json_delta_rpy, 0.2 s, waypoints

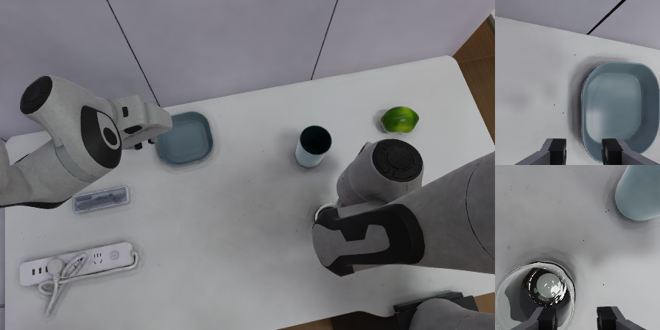R 302 -198 77, 0 1 -100, 73 -68 0, 30. L 528 208 76, 2 -35 -94, 4 -94 35, 27. Camera 187 39 835, 30 -6 -95, -21 -98 0

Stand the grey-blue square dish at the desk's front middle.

{"right": {"position": {"x": 12.7, "y": -34.8, "z": 14.9}, "rotation": {"roll": -0.5, "pitch": 0.4, "yaw": 4.4}, "grip": 0.89}, "left": {"position": {"x": 9.5, "y": -9.9, "z": -22.4}, "rotation": {"roll": 0.4, "pitch": 0.0, "yaw": 0.1}, "grip": 0.36}}
